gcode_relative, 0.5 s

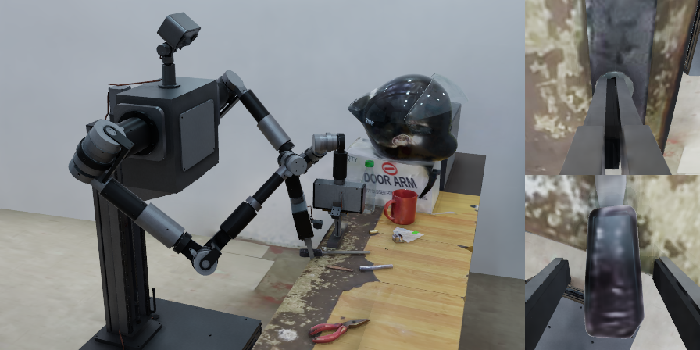R 530 -31 18, 24 10 -97, 37 -93 0, 45. L 583 89 33, 1 0 -100, -100 -3 -1, 0. Base. Camera 981 -1624 857, -33 88 -34, 94 35 0

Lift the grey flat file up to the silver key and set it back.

T1 G91 G1 X-0.2 Y-2.2 Z1.1 A-0.4 B0.4 C-0.1 S0.0
